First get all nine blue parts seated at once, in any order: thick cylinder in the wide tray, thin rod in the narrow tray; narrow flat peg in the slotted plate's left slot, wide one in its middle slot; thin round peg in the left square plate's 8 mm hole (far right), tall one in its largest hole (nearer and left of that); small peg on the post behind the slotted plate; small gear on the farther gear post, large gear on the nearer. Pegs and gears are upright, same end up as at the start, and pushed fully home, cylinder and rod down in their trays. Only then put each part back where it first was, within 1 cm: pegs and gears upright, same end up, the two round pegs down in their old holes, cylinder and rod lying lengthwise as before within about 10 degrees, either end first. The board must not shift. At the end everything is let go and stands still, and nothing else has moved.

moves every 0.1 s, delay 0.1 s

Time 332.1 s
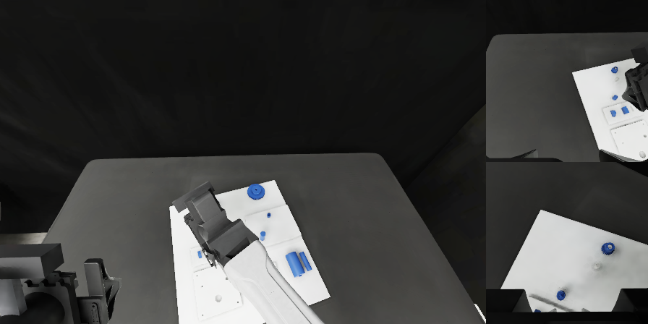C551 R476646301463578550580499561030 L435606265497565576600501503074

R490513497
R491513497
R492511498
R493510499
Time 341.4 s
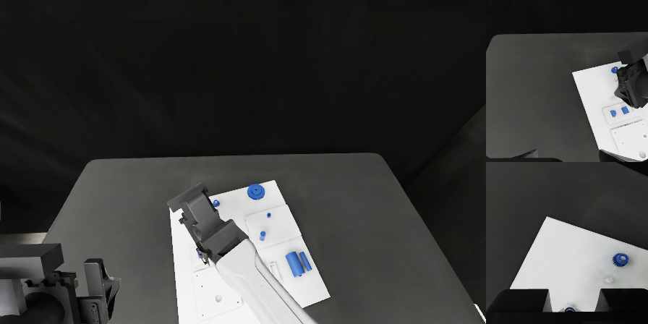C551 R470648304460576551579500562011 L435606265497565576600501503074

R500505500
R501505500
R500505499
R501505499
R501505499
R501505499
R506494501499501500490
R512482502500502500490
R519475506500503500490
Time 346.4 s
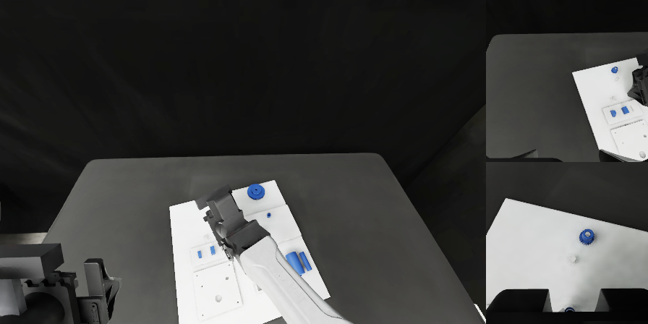C551 R484656307466578552584501554011 L435606265497565576600501503074

R501508499
R501508499
R501508499
R501508499498500498517
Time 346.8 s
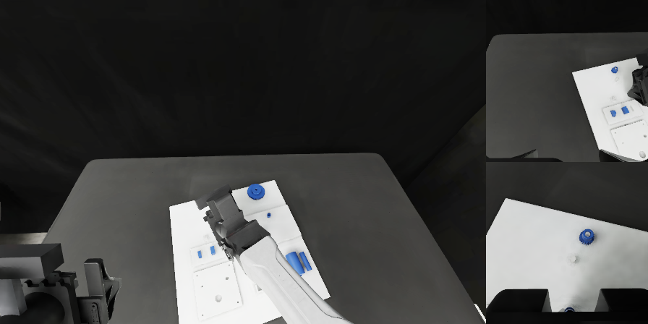C551 R484656307466578552584501554011 L435606265497565576600501503074

R500508499498500499518
R500507500499500499510
R499506501
R499506501
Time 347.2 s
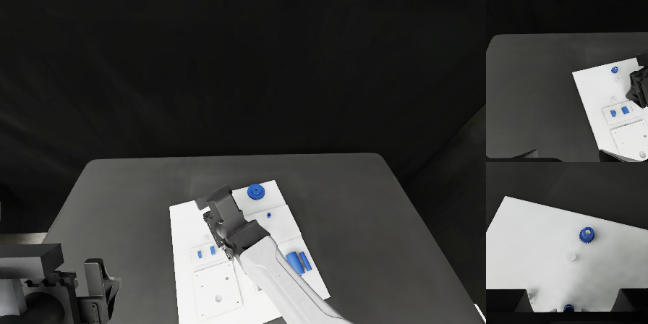C551 R485657306466579551584501554028 L435606265497565576600501503074

R499506501
R499506501
R499505501
R499502501
hold
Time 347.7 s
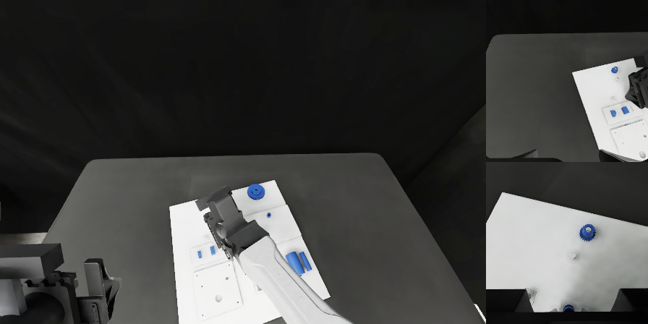C551 R485659306467580551584500554028 L435606265497565576600501503074

R499498501
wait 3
R499492501501499501500
R498484502502499502500
R497474503504500503500
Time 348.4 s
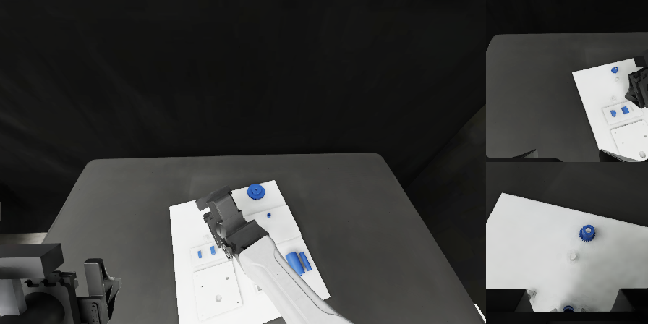C551 R485658307467579551584500554028 L435606265497565576600501503074

R497465503506500504500
R498456503507500505500
R497446503509499506500
R495438497509501506500
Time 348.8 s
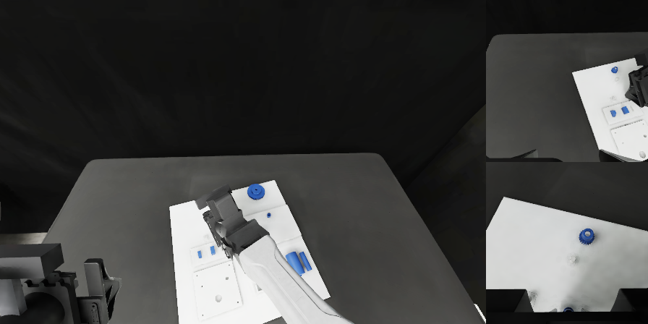C551 R484655307466578553584500554028 L435606265497565576600501503074

R493437490508503506500
R491447479507508505500
R488459468504513504500
R487484460501516502500
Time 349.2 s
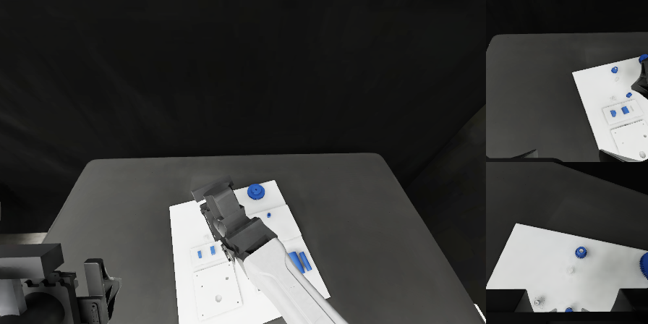C551 R482641305466572561587500549028 L435606265497565576600501503074

R490502462499517501500
R498511470498517501500
R504512479498514500500
R505506487499510501500
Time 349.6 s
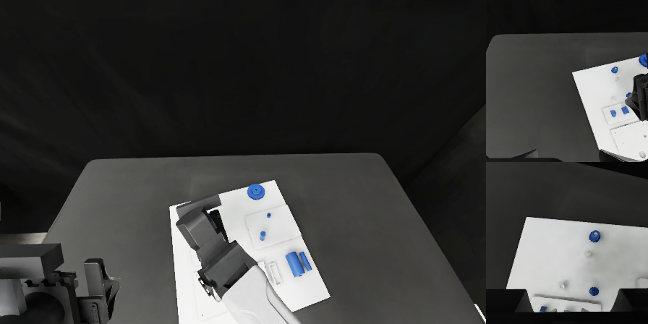C551 R477645295475574563593500537028 L435606265497565576600501503074

R504504490500507501500
R504506490499505500500
R503507488499503499500
R502507487
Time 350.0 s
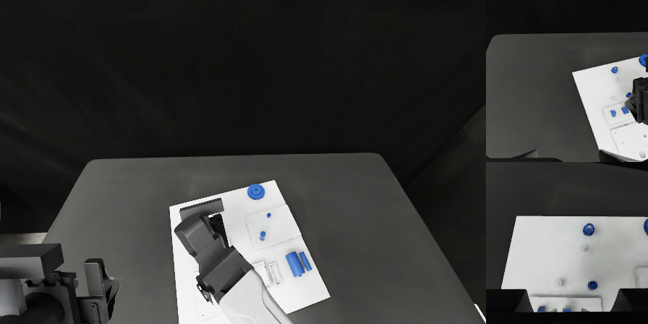C551 R478646295478573565595501530028 L435606265497565576600501503074

R502510487
R503511487498501499500
R502509488
R502507488
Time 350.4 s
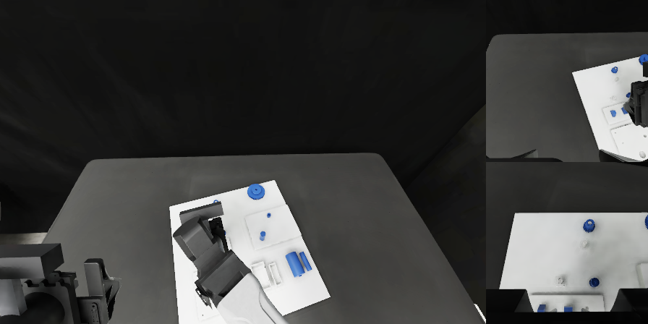C551 R478649294479573565596501529028 L435606265497565576600501503074

R502506489
R502505489
R502505490
R503505490
R503505490
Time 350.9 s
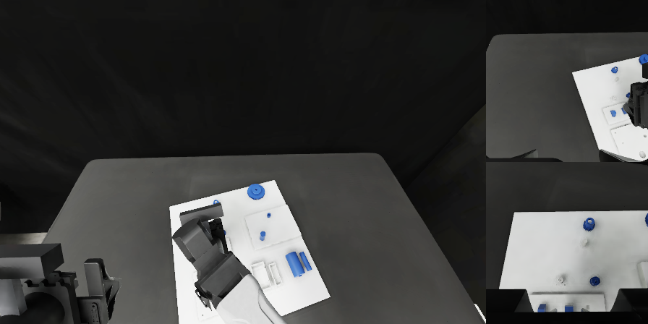C551 R478650294480573565596501529028 L435606265497565576600501503074

R502502492
R500495496
R500493498
R500492499
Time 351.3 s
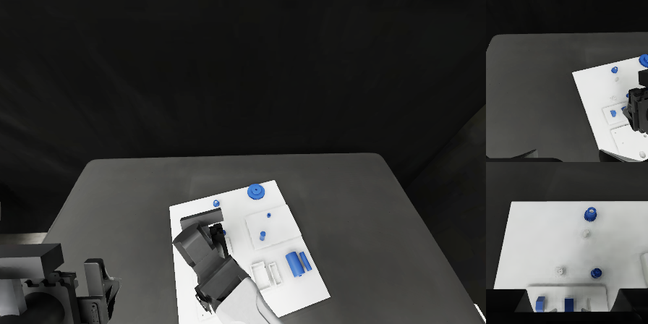C551 R478652292481575563596500529028 L435606265497565576600501503074

R500492500
R499492501
R499495500
hold
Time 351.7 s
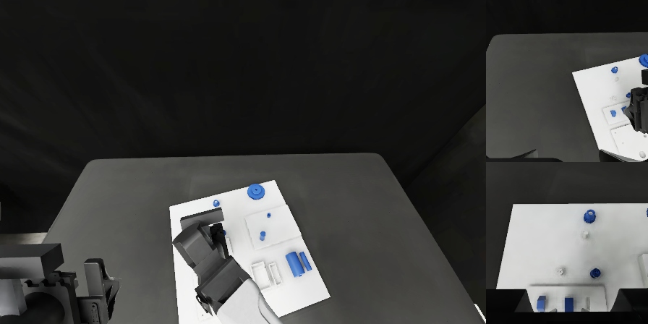C551 R478650292480574564596500529028 L435606265497565576600501503074

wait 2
R498500508500500501500
R496499514502501502500
R495498515
R494503514
R494509513
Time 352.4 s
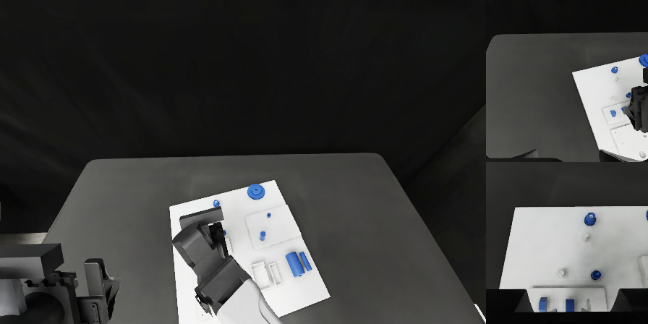C551 R477649292479573565596501529028 L435606265497565576600501503074

R496513511
R499517508499500499500
R501521506497500498500
R502524504497500497500
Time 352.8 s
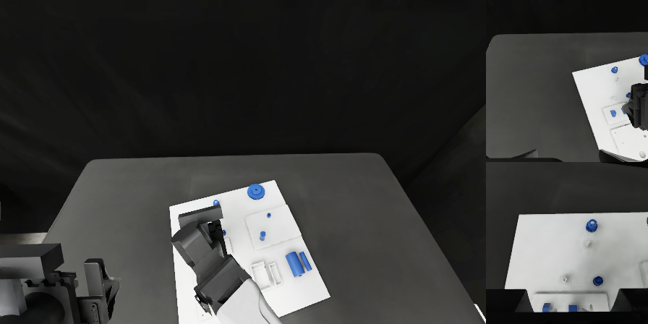C551 R476648293478571567596502529028 L435606265497565576600501503074

R503526503496500497500
R504527502496500496500
R504527502496500496500
R504526502496500497500
R504526502496500497500
R504526502496500497500
R504526502496500497500
R504526502496500496500
R504523502496500497500
R502513503
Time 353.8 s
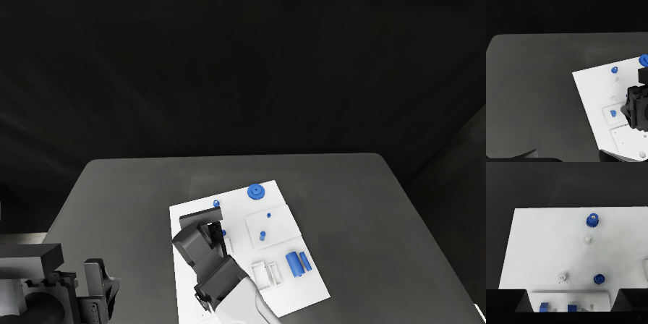C551 R477655293480574564596500529028 L435606265497565576600501503074

R501501503
R498495502
R497495501
R497495501
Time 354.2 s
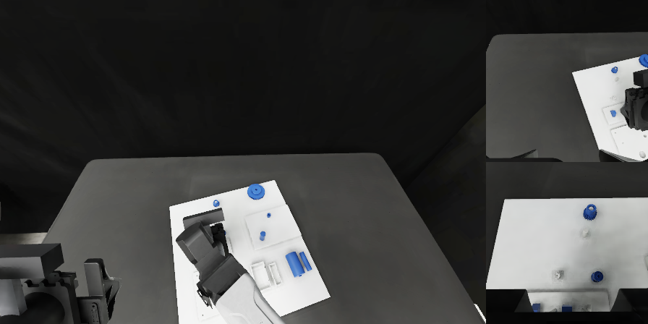C551 R478656294481575564596500529028 L435606265497565576600501503074

R497495502
R497495502
R498496501
hold
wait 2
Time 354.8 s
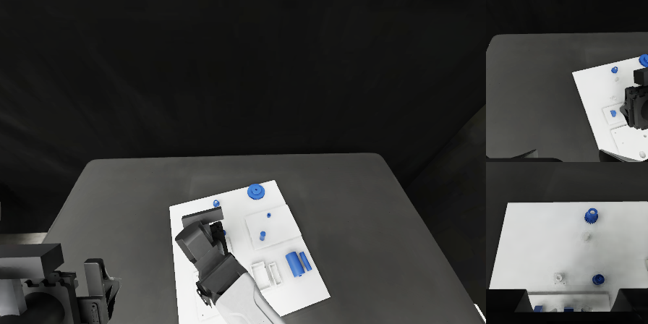C551 R478655294480574564596500529028 L435606265497565576600501503074

R500499499500500500472
R500499499500500500472
R500499499500500500487
R500499499500500500492
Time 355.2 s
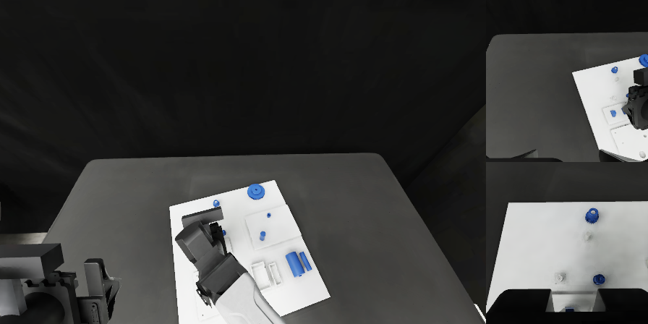C551 R477655294480574564596501529009 L435606265497565576600501503074

R500499499500500500492
R500499499500500500492
R499489500502500501492
R498479501503500503492
R498466502505500505492
R497452503508500507492
R502446508507500506492
R508448512506500505492
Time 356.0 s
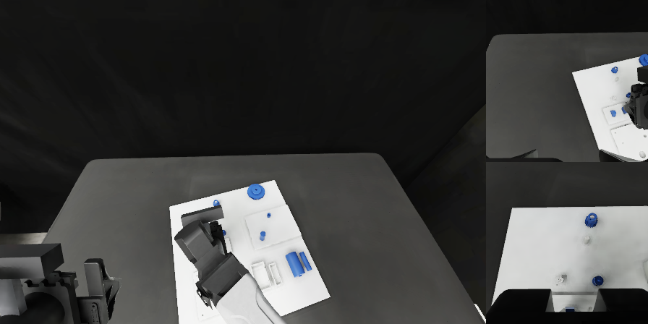C551 R477649294478572566596502529009 L435606265497565576600501503074

R519460521504500503492
R529469528503500502492
R525476524503499502492
R524478524503498502492
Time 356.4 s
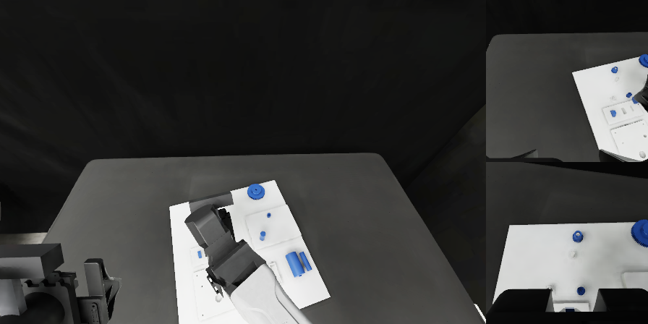C551 R485643302479572567596502528009 L435606265497565576600501503074

R523481524503496501492
R524481526503495501492
R530485530502495500492
R532491530500495499492
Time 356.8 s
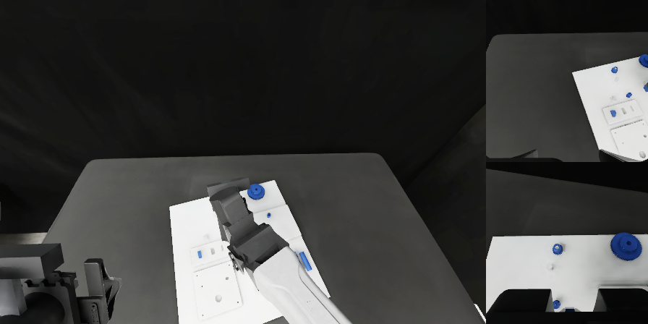C551 R494638309477571567595503530009 L435606265497565576600501503074

R530497529500495499492
R528505529499494498492
R529512527497494497492
R529513527497494497492
